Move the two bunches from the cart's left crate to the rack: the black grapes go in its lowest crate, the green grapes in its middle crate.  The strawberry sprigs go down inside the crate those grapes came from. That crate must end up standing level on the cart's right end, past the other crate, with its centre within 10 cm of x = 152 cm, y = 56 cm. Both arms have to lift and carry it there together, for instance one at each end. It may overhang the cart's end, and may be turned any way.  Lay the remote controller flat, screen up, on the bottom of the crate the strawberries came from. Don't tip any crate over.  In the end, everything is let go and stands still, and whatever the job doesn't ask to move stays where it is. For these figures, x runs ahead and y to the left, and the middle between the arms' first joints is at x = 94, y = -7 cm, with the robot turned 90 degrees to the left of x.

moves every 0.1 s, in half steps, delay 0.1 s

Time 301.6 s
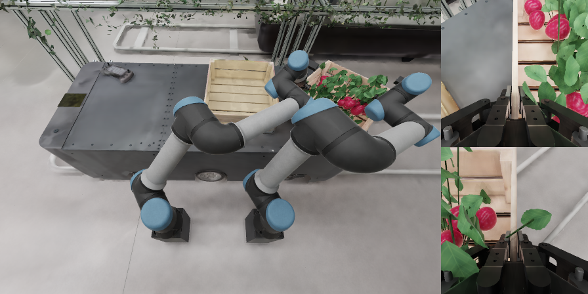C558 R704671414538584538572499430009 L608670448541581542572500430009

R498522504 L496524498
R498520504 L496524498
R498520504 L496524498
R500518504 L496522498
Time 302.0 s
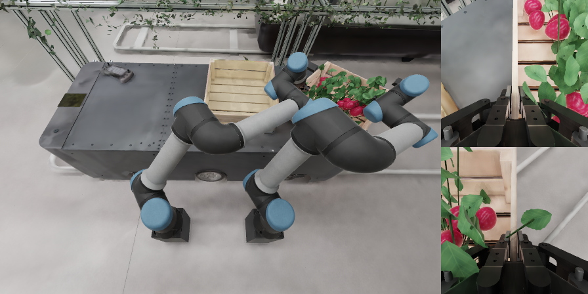C558 R704673414538584538572499430009 L608671448541581542572500430009

R500518504 L496522498
R500516504 L496522498
R498516504 L496522498
R498514504 L496520498
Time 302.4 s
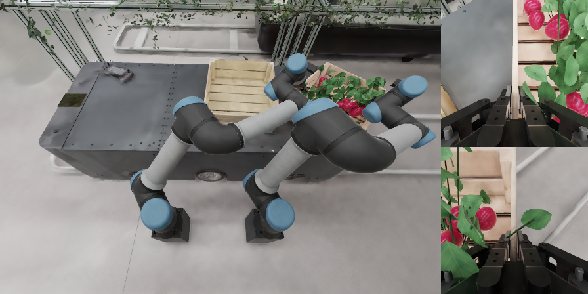C558 R704674414538584539572500430009 L608673448541581542572500430008

R498514504 L496520498
R498514504 L496522498
R498516504 L496522498
R498516504 L496522498
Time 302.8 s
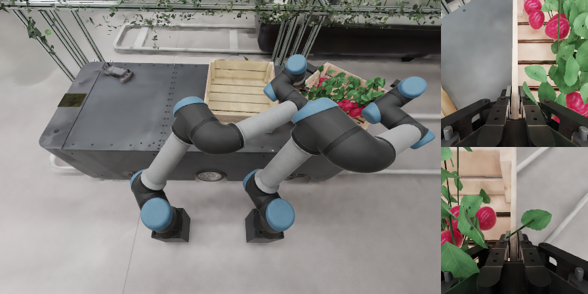C558 R704674414538584539572499430009 L608673448541581542572500430008

R498516504 L496522498
R498516504 L496524498
R498516504 L496524498
R498514504 L496522498
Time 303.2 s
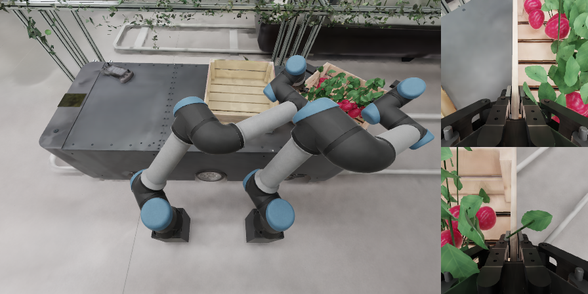C558 R704675414538584539572499430009 L608674448541581542572500430008

R498514504 L496520498
R498512504 L496520498
R498510504 L496518498
R498508504 L496518498
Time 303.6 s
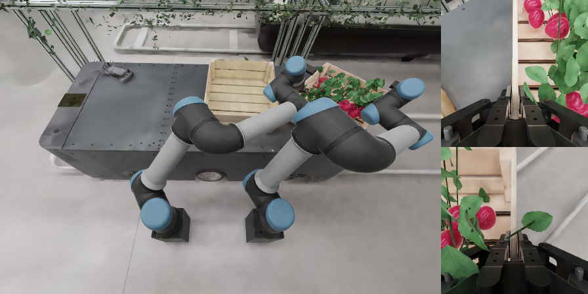C558 R704676414538584539572500430009 L607675448541581542572500430008

R498506504 L498514499
R499504502 L498512499
L498508499
L498506499
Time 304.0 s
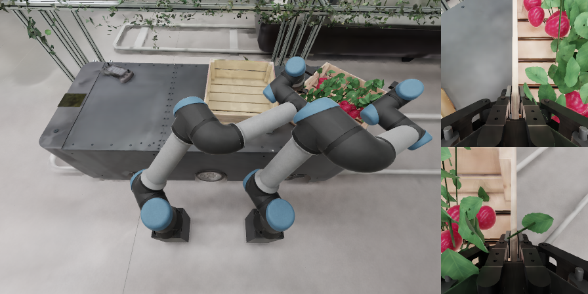C558 R704677414538584539572500430009 L607676448541581542572500430008

L498506499
L498506499
L498506499
L498506499
L498506499
L498506499
L498506499
L498506499
L498506499
R500498500500500500530 L498506499499500502530
R500498500501500498530 L498506499499500502530
R500498500501500498530 L498506499499500502530
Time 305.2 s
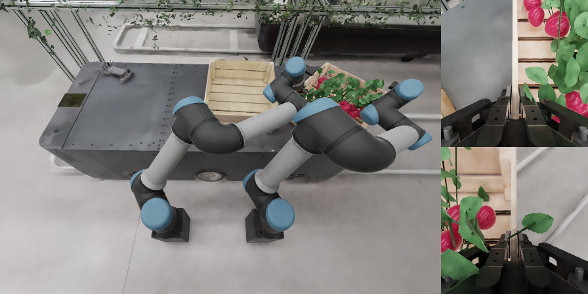C558 R704677414538584539572500430009 L607676448541581542572500430008

R500498500501500498530 L498506499499500502530
R500500500500500500520 L500506500499500502526
R498502499500500500506 L500504500497500501511
hold
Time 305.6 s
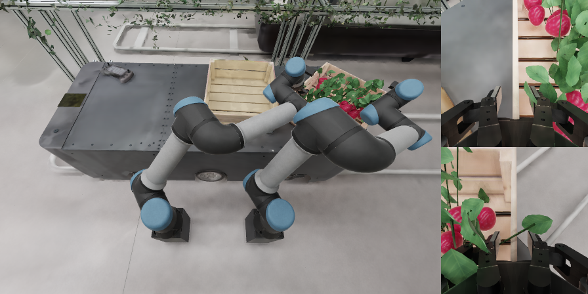C558 R704677414538584539572500430038 L607677448540582541572500430038

hold
hold
L502496501
L502496501
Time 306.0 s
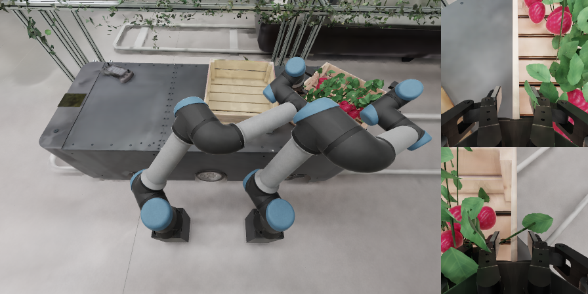C558 R704677414538584539572500430039 L607677448540582540572500430038

L502496501
hold
R500488500 L500486500
R500476500 L500474500
R500464500 L500464500
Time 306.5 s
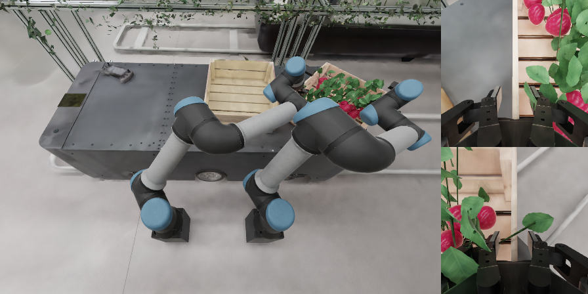C558 R704677414538584539572500430039 L607676448540582541572500430038

R502454501 L498456499
R502450501 L498450499
R502446501 L498446499
R502446501 L498442499
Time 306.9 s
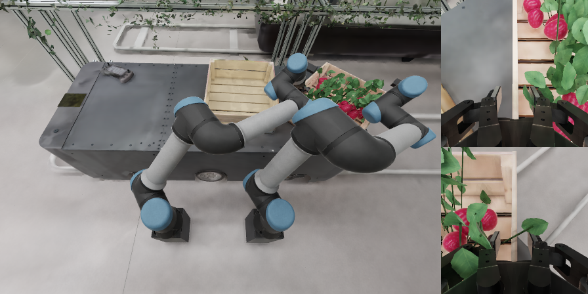C558 R704672414538584539572500430039 L607672448540582540572500430038

R502444501 L498440499
R502456501 L498452499
R506458497500500500526 L496452498503500499540
R512460490500500500526 L495450497503500499540
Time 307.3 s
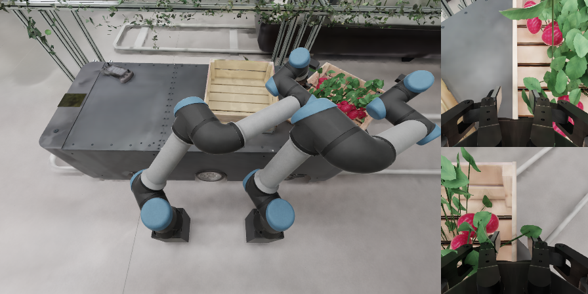C558 R704667414538584539572500430039 L608667448540582540572500430038

R518458487500500500526 L495446497503500499540
R521456481500500500526 L492442498501500498540
R524454481500502500513 L493440496500500500539
R524454479 L492440498500500500525
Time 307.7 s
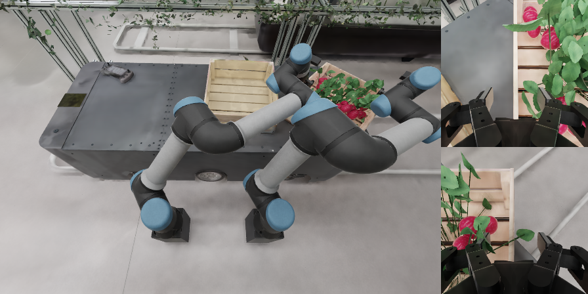C558 R705662413537584539572500431065 L607662448540582541572500430073

R525454477 L492440498500500500512
R525454477 L492442498501500498507
R529460474501500498520 L483448498
R531466471501500498520 L474456498
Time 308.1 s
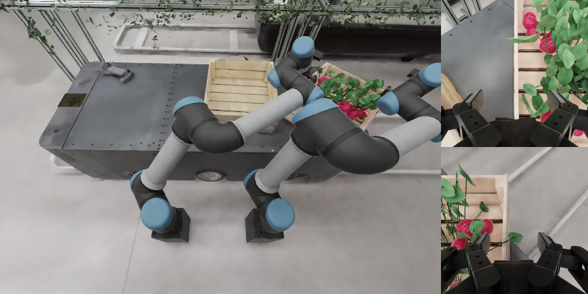C558 R708658410538584539572500430065 L606656448540582541572500430085

R533470470501500498520 L467458499
R535474466501500498520 L461462498
R536476465501500498507 L456464498
R538478466 L454468497
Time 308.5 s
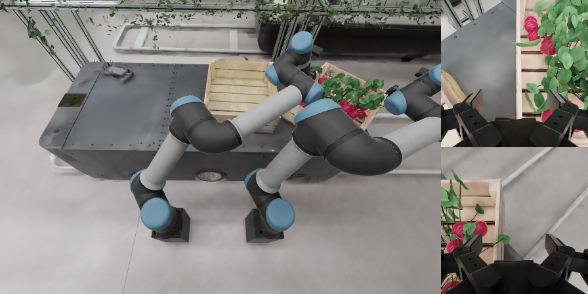C558 R711655407538584539572500430085 L603652448540582541572499430085

R538478466 L454468497
R538480466 L456470498
R530486473 L465476498
R529490474 L466480496
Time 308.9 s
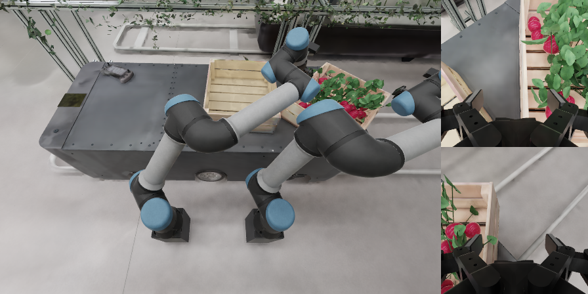C558 R715652403538584539572500431085 L598649448540582541572499430085

R528494476 L466484496
R528496476 L466488496
R528498476 L466488496
R528498476 L468490497
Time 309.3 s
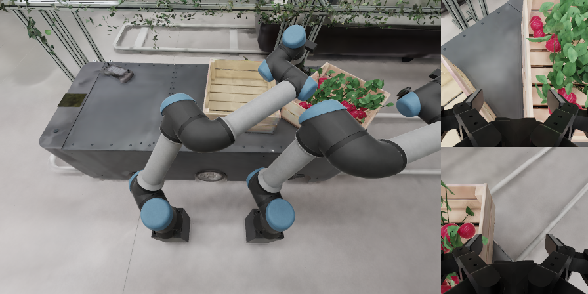C558 R718651400538584539572500431085 L595648448540582541572499430085

R527498478 L470490498
R526498480 L472490497
R523500482 L474490498
R522500484 L477490497
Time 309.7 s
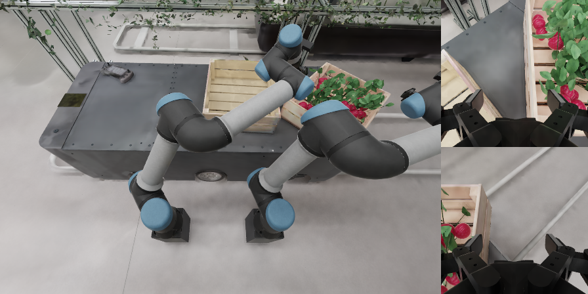C558 R720650398538584539572500431085 L591647448540582541572499430085

R519500485 L479492498
R518500487 L479492496
R518500487 L481492497
R515500488 L483492498
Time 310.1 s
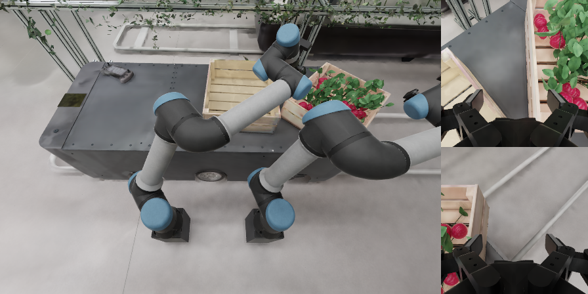C558 R722650397538584539572500431085 L589647448540582541572499430085

R514500489 L484492496
R514502489 L486492497
R514502491 L486492497
R514502491 L488494498
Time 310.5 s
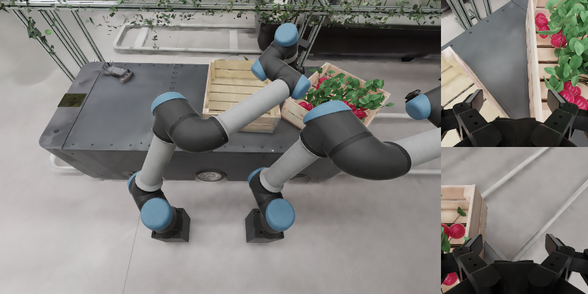C558 R723650395538584539572500431085 L588646448540582541572499430085

R513502493 L488494498
R511502492 L488494496
R511502492 L488494496
R511500492 L488492496
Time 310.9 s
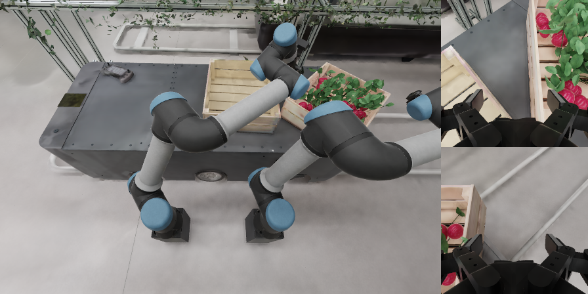C558 R724650395538584539572500431085 L587646448540582541572499430085

R514500491 L488492496
R514500491 L488492498
R514502491 L488494498
R511502492 L488494498
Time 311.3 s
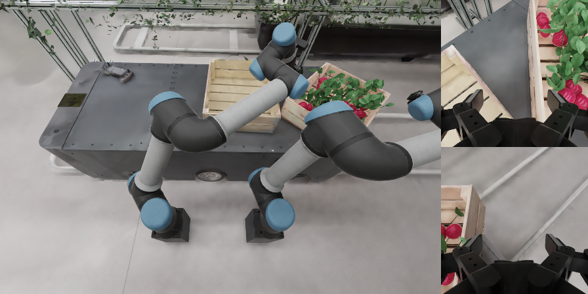C558 R724650394538584539572500431085 L586646448540582541572499430085

R510502494 L490494497
R509502496 L493494496
R508502497 L495494497
R506502497 L496494498
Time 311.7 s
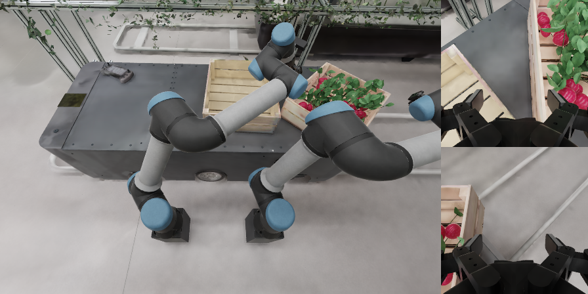C558 R725650394538584539572500431085 L585646448540582541572499430085

R506502497 L496494498
R504502497 L496496498
hold
hold
